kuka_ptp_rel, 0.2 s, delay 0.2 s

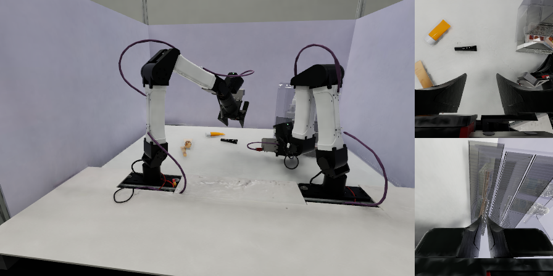R joints 39 104 11 67 49 -74, 308 -256 50, 93 -23 -27, 28 1 96, 9. L joints -46 94 68 -16 -18 -17, 342 22 140, 72 -28 -63, -35 -94 2, 74. Camera -674 9 403, 94 13 -32, 14 -99 0

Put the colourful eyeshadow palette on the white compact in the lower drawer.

R: PTP_REL {A1 -1.80, A2 0.59, A3 1.36, A4 -0.58, A5 -1.43, A6 -0.58}
R: GRIP(0.0)
L: PTP_REL {A1 2.40, A2 -1.44, A3 -0.92, A4 -0.78, A5 -0.26, A6 -0.35}
L: GRIP(73.2)
